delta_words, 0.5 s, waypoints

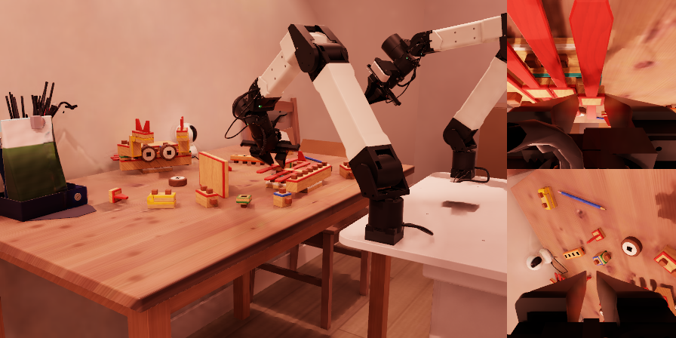R 349 118 1542, -62 71 33, 36 63 -69, 11. L 66 275 1341, 32 77 55, -86 -1 52, 31. Camera 334, 0 21 98, 100 0 0

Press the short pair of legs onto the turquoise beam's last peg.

R right 0 tipaway 0 close 1 L right 1 down 3 away 1 tipright 1 close 13
